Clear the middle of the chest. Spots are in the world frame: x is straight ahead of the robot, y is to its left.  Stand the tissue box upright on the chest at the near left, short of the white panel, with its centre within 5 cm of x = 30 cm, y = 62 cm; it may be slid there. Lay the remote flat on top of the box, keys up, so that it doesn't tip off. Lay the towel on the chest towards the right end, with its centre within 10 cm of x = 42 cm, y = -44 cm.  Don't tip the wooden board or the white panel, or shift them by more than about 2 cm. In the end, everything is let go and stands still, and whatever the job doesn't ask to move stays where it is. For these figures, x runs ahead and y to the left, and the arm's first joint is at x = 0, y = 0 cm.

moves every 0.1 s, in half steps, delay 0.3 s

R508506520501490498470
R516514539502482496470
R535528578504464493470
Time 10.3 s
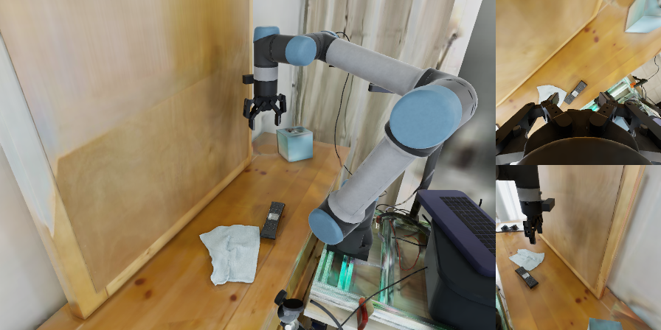C528 R516597494501600498591500542085

R546538601505452489486
R557548624506440487500
R558550627504438487500
R559550629503438486500
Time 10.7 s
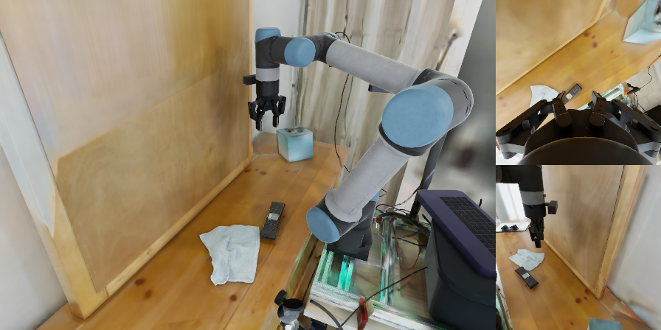C528 R520599503503600500584497555055

R559550629502440483500
R559550629500440482500
R561552630499440479500
R560552628496440480500
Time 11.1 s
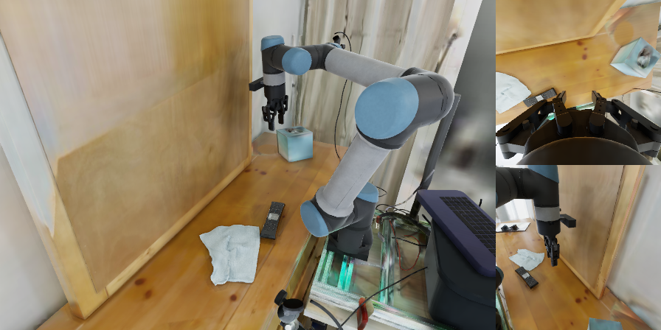C528 R530607526510599506556489582055

R560552628496442480500
R561552626495444482500
R562554627495446479500
R564554619493448479500
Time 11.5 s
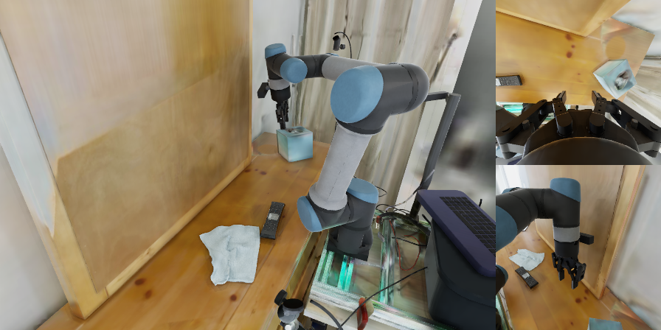C528 R540615549519598512521484597055

R563552611493448479500
R557544593488460483500
R550540578485474486500
R547538568480484486500
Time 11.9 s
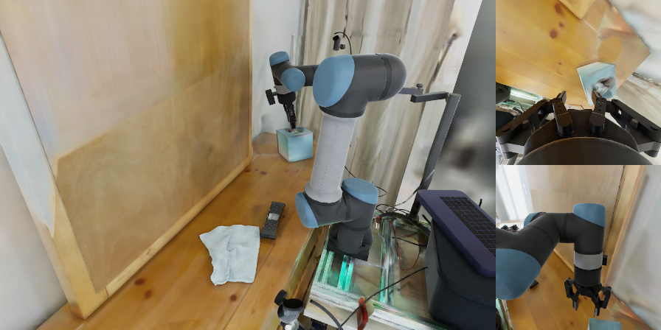C528 R551624572526595517485486598055

R549538564478484487500
R544534555479486488500
R541530547480490490500
R523518525489494495500
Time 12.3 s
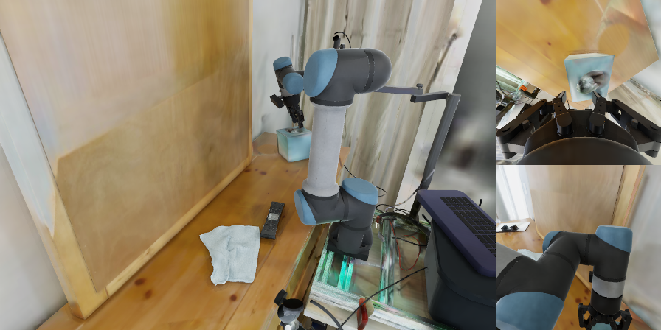C528 R560630586532594514468497595055

R513510511495498497500
R501504498
R501504498
R501504498
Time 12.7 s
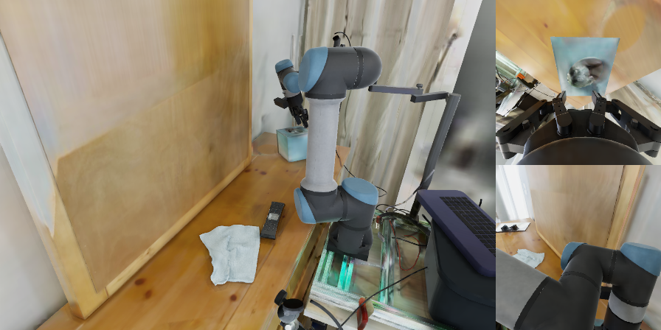C528 R566634594536593507462508592055

R501504498
R499504497
R499504497
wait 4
R504508506
R507514512
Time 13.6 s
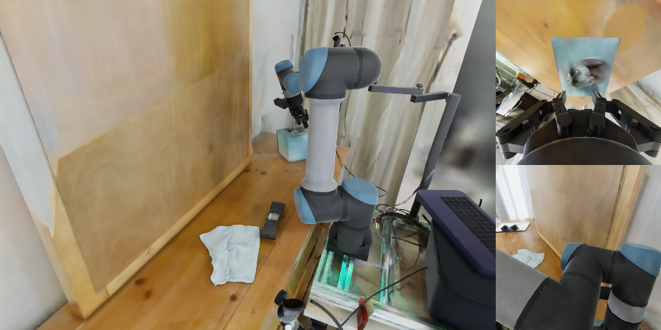C528 R566635594536593507462508592055

R509518518499500497500
R511518519
R506510514
R503504508
hold
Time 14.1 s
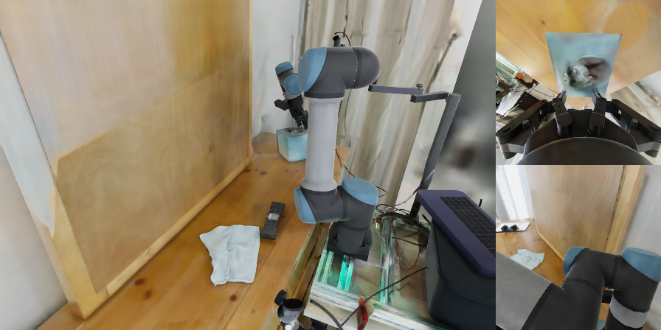C528 R567637596537593506462509592055

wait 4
R501500503
R501502503
R500504500
R500506500
R501506498
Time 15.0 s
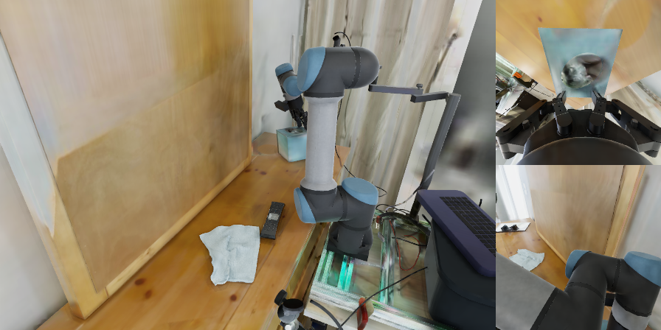C528 R567638597537593506462509592055

R500506500
R501506498
R501508498
R501508498
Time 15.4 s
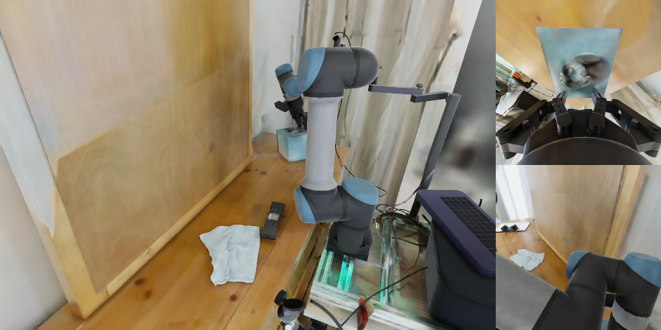C528 R567639597537593506462509592055

R501508498
R500500500
hold
hold
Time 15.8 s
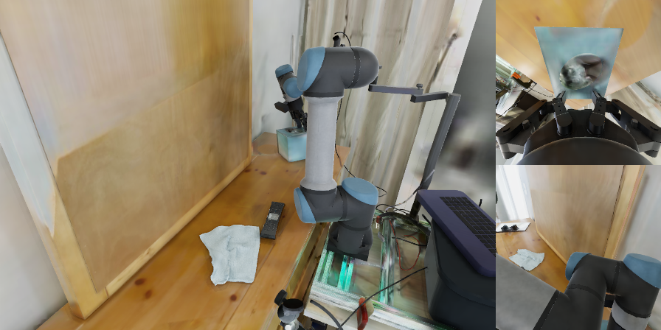C528 R567640597537593507462508592055

hold
hold
R499504497500498500500
R496508498
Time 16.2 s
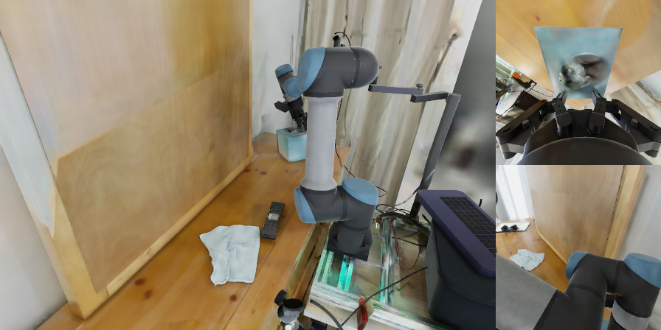C528 R567639598537593507462509592055

R478508491497478505500
R457506483494462513500
R440506473489450517500
R438504467489454517500
R442504460488460514500
R446502456489464513500
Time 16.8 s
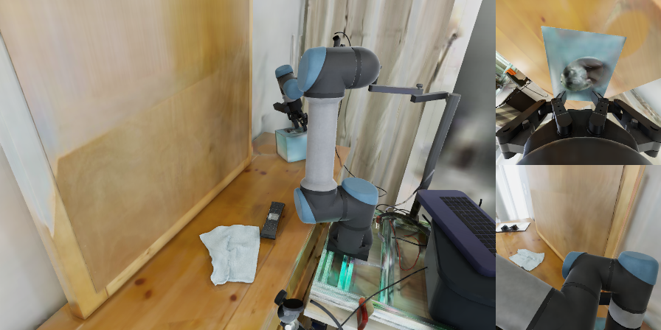C528 R563640596532594510449508585055

R450502453488468510500
R453500450489470508500
R455500447489476508500
R458500446491478509500
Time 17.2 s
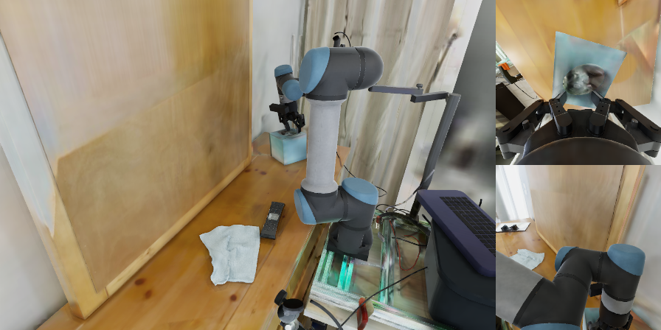C528 R554641590521597510429508570055

R460500445492482507500
R463500444493484505500
R465500440493488505500
R465500440493490505500
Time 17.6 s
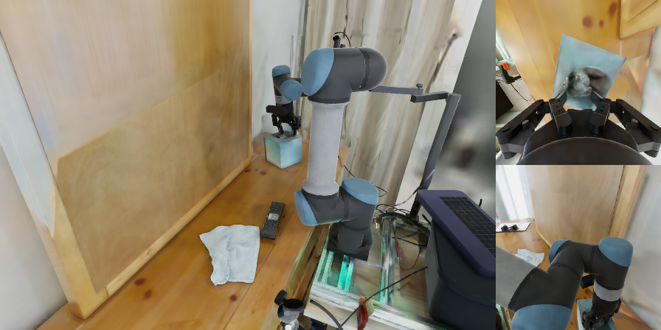C528 R546641581515599507419508558055

R467498439494492504500
R467498439495492502500
R469498440496494503500
R467500439496496503500
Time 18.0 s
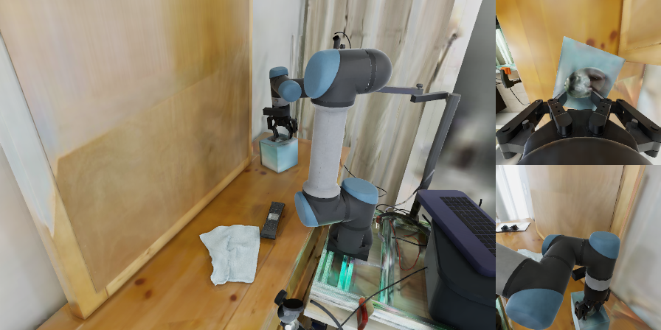C528 R540641571512599504415508551055

R469498440
R470498438497498501500
R472498444
R474500449
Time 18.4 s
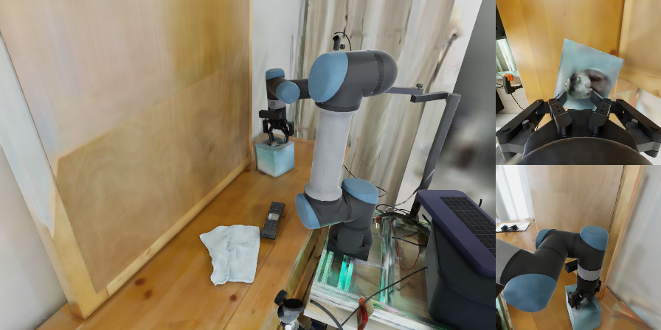C528 R535641561510599502413508548055

R485500468
R493500483
R498498495
R498498495
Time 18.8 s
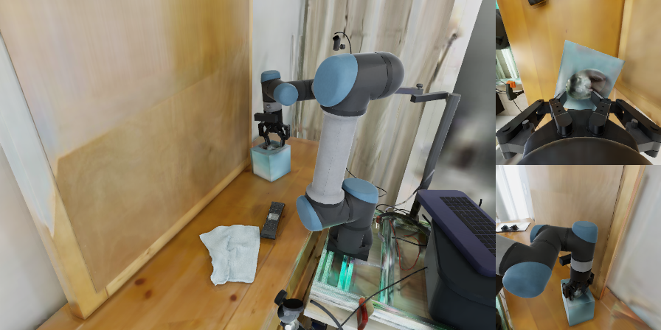C528 R530641553510599501412508548055

R500498496
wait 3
R496500494499478502500
R491500491500458500500
R488500488500442500500
R488498488500442500500
R493498492500462500500
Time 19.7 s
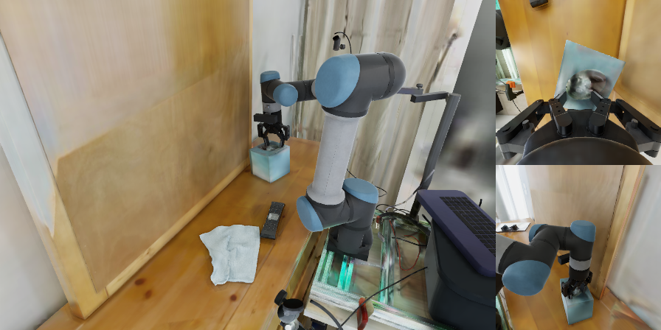C528 R530641551510600501409508542055

R496498496500482500500
hold
hold
hold
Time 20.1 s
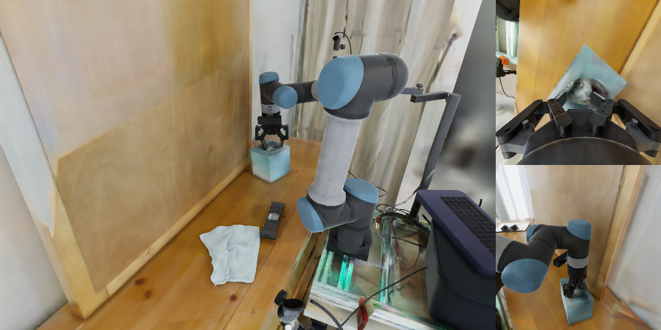C528 R528642550509600504401509513055

hold
R498478495
R495456491499498502500
R478446454499494502495
R462452419501490503495
R448470380501488503495
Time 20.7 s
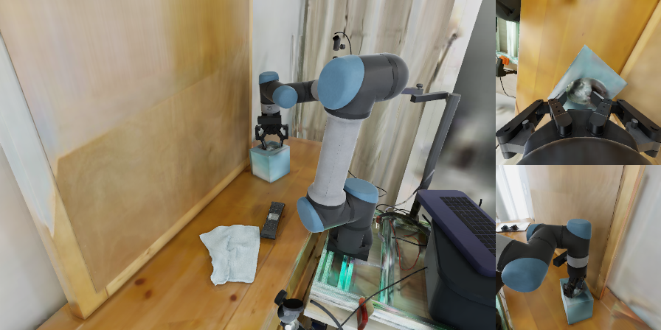C528 R528640549509600503401509513055

R446484371500490504500
R442498364498490504500
R442500364498490504500
R444508365499490502500
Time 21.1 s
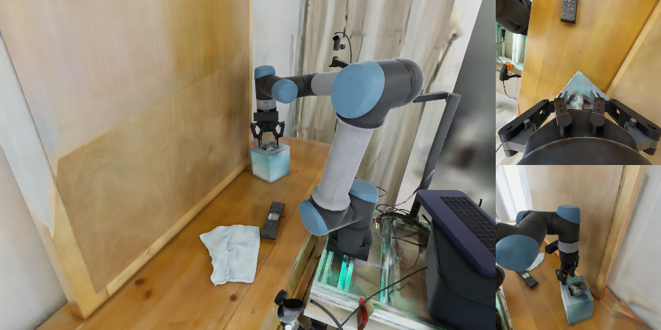C528 R521633535508600503401508507050

R446512366499490502500
R447522364499490502500
R446524366498490504500
R446530366500490504500
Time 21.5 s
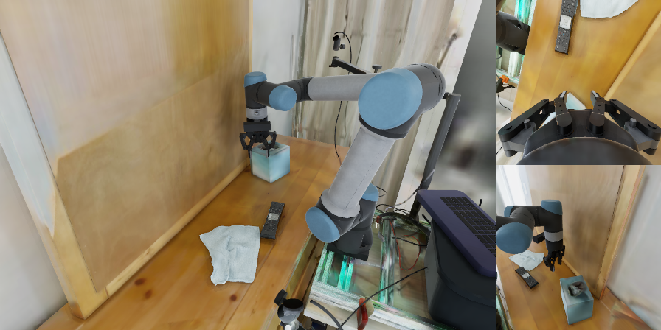C528 R511635511506600502400506501050

R445530368500490504500
R447532369499490502500
R447532369498490504500
R447532369498490504500
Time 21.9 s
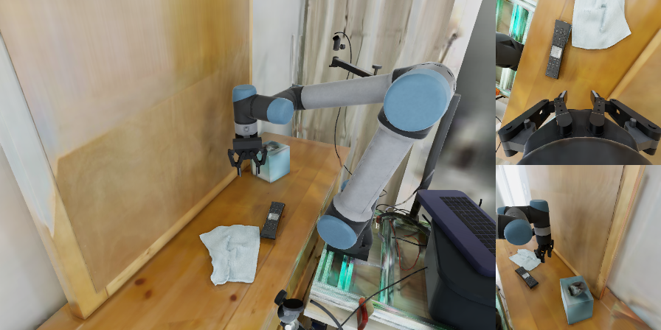C528 R501640487504600502400504494050

R445530368498490504500
R445530368499490502500
R445530368498490504500
R444530370500490504500
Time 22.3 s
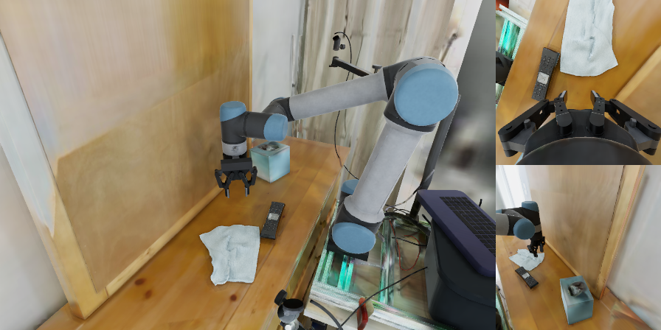C528 R492646463503600501401503488050

R444530370498490504500
R450536388500490504500
R459544406498492504500
R473550442
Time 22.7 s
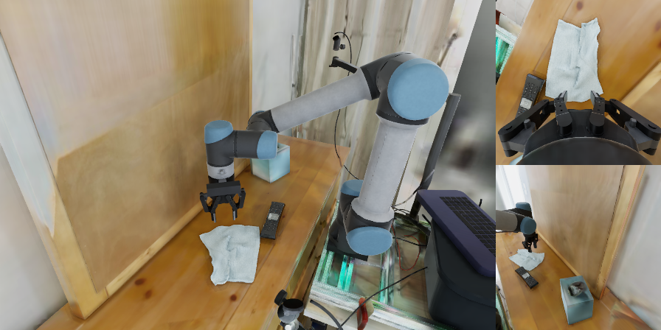C528 R482652439502600500402502482050

R481554462
R491552487
R495552493
R498532499
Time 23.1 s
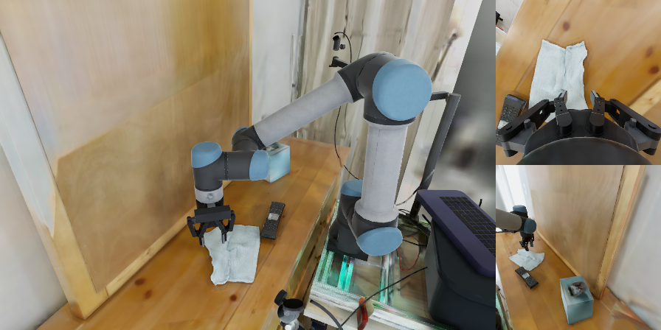C528 R476660424500600499403500478050

R499514497
hold
hold
hold
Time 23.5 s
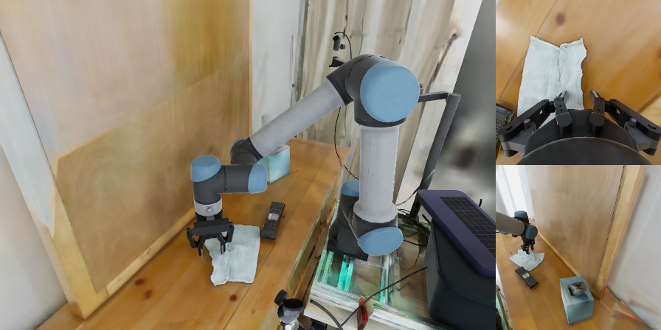C528 R475668423500600499403500478050

hold
R501506507502504501500
R505512513500508500500
R503516513500508500500
R502514505
R499508502500500500487
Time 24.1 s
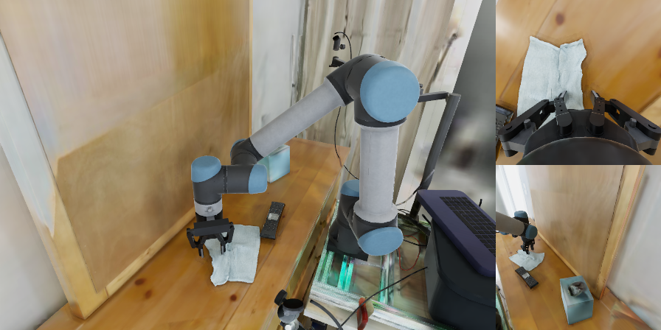C528 R475669423500600500402500479050

R501504503500500500487
R499502502500500500475
R500500500500500500487
R500498500500500500475
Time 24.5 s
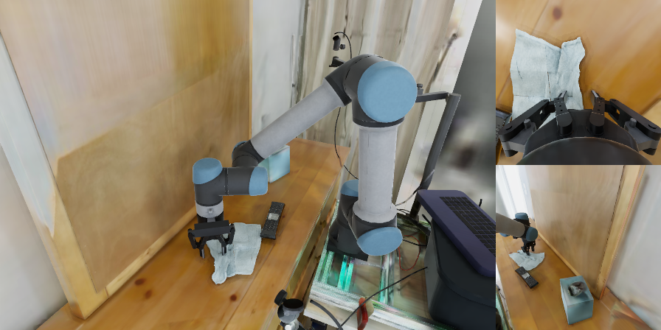C528 R476671424500600500402500481044

R502498501500500500487
R499498502500500500475
R499496502500500500487
R499496502500500500487
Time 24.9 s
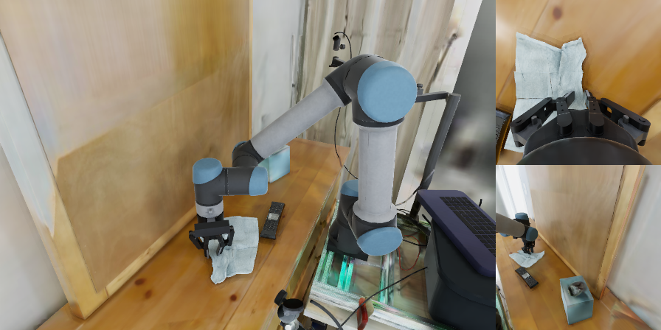C528 R476671424500600499402500481019

R499498502500500500488
R499498502
hold
hold
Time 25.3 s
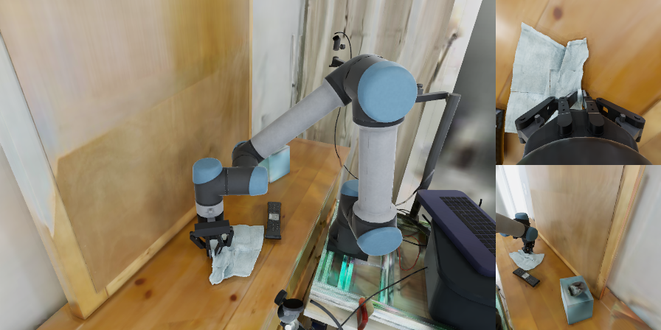C528 R476671424500600499402500481013

hold
hold
hold
hold
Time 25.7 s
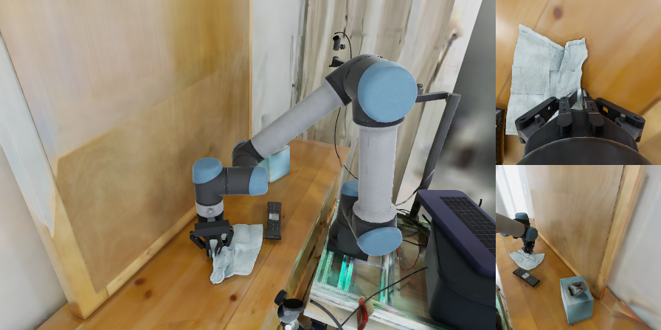C528 R476671425500600499402500481012

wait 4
R507478504500502500490
R513456506500506500490
R527414513500510500490
R533388519500514500490
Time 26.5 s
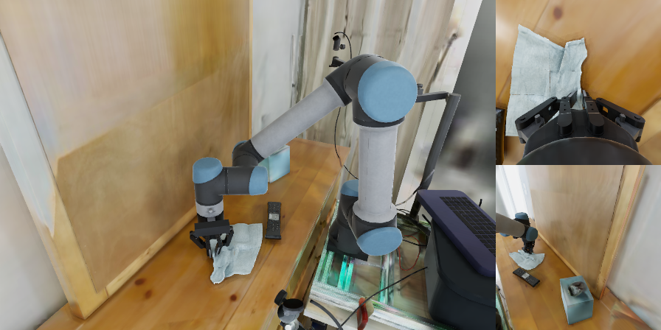C528 R476670425500600499402500481012

R542364523502516501490
R541360525502516501491
R543360530500516500491
R541364538499516502491
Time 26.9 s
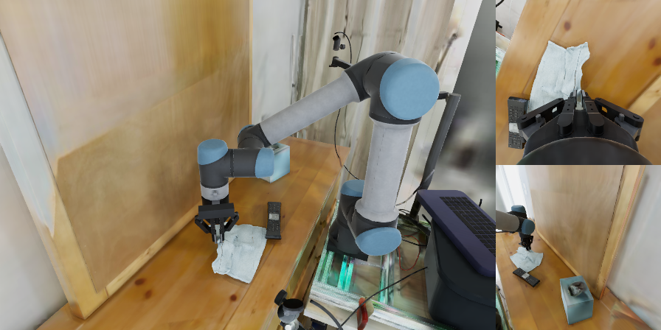C528 R481655427500600500401500487009

R541368552499518502491
R540372564500518500491
R538382581500518500491
R534390593500518500491
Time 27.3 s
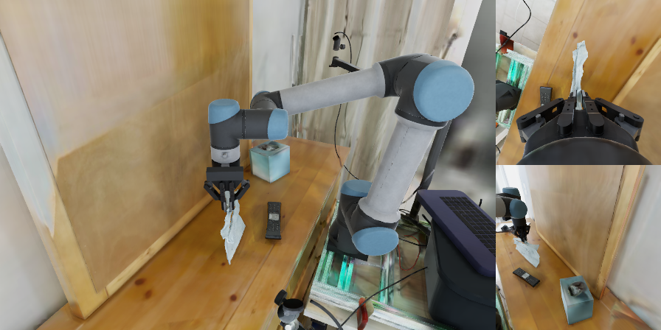C528 R489630433500600500400500497009

R532406607502518501491
R529412617500518500491
R528424623500516500491
R528428628500516500491
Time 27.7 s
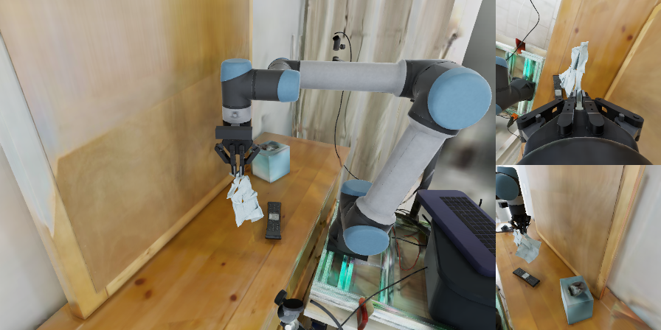C528 R496609448500600500400500508009

R531438631500516500491
R534442635500516500491
R538452635500514500491
R542456637500512500491
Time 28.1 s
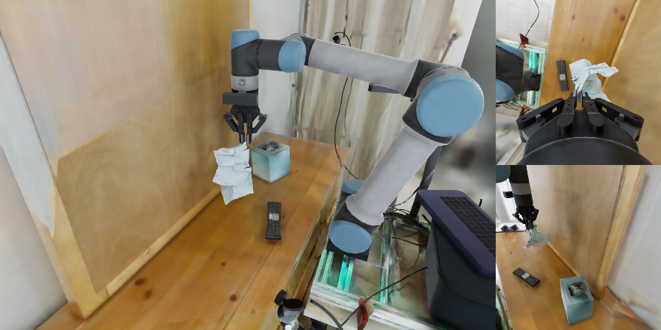C528 R501595470500600500402500519009

R548468638502508496491
R552474639503504495491
R555488637501500494491
R560492637501500494491
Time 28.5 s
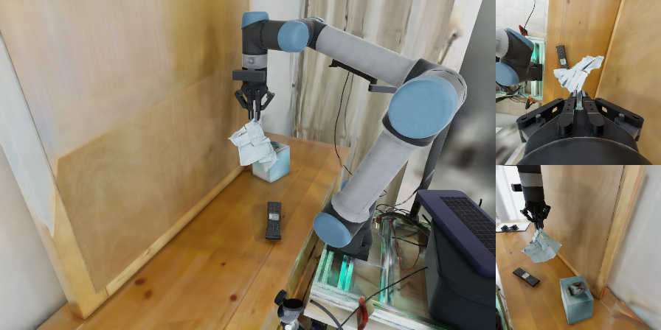C528 R508586494500600500404500527009

R562500636
R564500637501500494491
R565504639501500494491
R564502637501500494491
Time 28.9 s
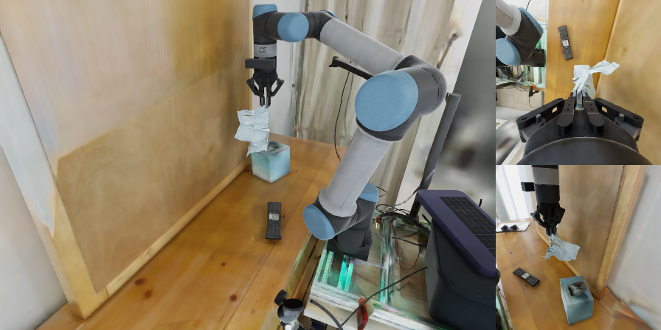C528 R518583519503600501404503528009

R564502637503500495491
R564502637503500495491
R565508639503500490491
R565512639500500487491
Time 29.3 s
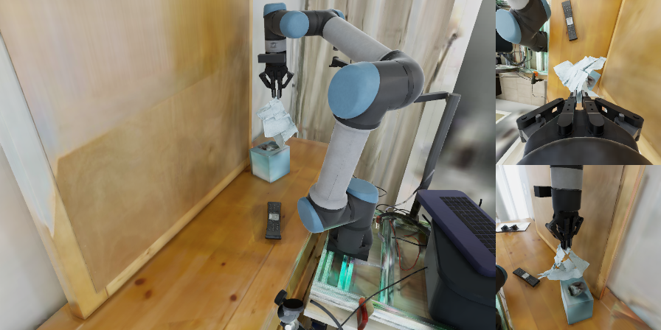C528 R530583543507600502404506528009

R562518640499500470491
R563522638498500459491
R561540633500500446491
R560554628498502445491
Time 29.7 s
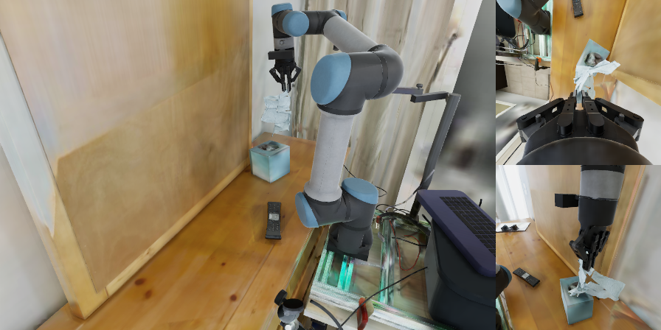C528 R542584567514599503405513528009

R544576600495502460491
R533588574494502477491
R517604537492502494491
R511612523492502498491
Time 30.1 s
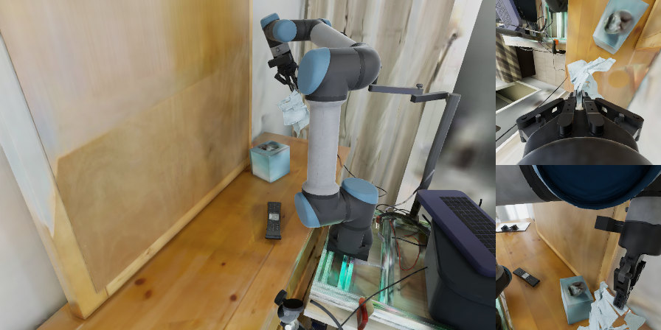C528 R554591590543590502413541528009

R505618512490502502491
R505618507490502502491
R493614510492502503491
R479610514491502505491
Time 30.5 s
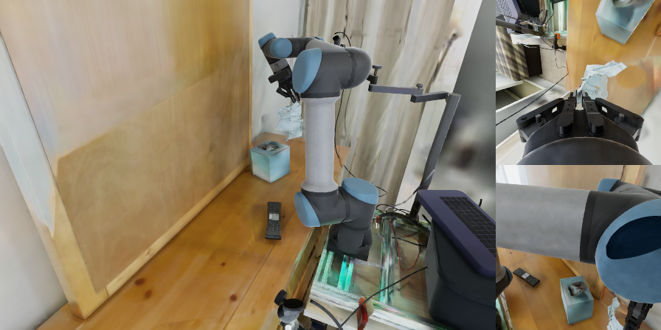C528 R557608597548587497416547528009

R454594526495502511491
R438582532495502515491
R423568538497500519491
R422564540497500519491
